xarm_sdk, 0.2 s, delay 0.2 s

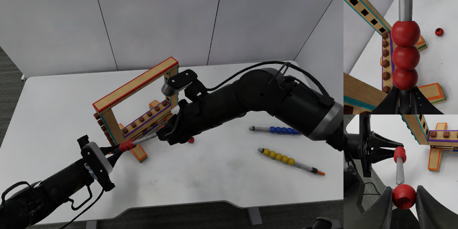R 223 14 292, 12 68 -72, 73 -56 -40, 23. L 241 148 166, 67 -56 -48, -73 -41 -54, 10. Camera -3 8 704, 54 -2 -84, -5 -100 -1
right.set_servo_cartesian([222.9, 14.0, 291.6, -150.8, -34.4, 35.0])
right.set_gripper_position(194)
left.set_servo_cartesian([240.6, 147.7, 165.8, -131.7, -43.7, -98.4])
left.set_gripper_position(84)

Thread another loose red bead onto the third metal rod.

right.set_servo_cartesian([220.6, 14.8, 294.1, -149.9, -34.8, 34.6])
right.set_gripper_position(0)
left.set_servo_cartesian([240.7, 147.7, 165.8, -131.7, -43.6, -98.5])
left.set_gripper_position(0)
